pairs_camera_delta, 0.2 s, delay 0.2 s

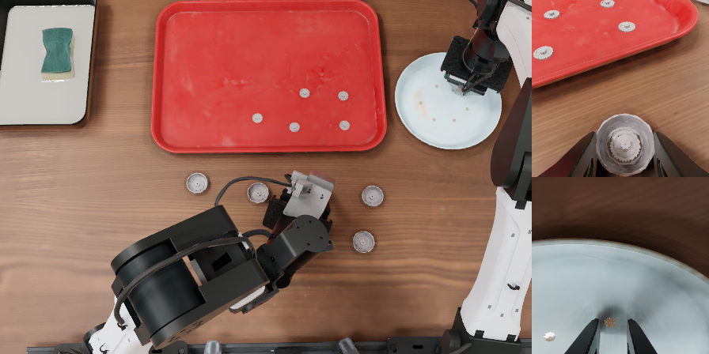R 344 -158 984, 2 31 95, 90 41 -15, 17. L 79 21 937, 37 -63 69, 91 40 -12, 35. Camera 913, 0 -30 -95

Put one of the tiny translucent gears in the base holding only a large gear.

R: position x=+0 y=+1 z=+1 rotation rx=-0.2 ry=+0.0 rz=+0.0 grip=-3 | L: position x=+0 y=+0 z=+0 grip=-5
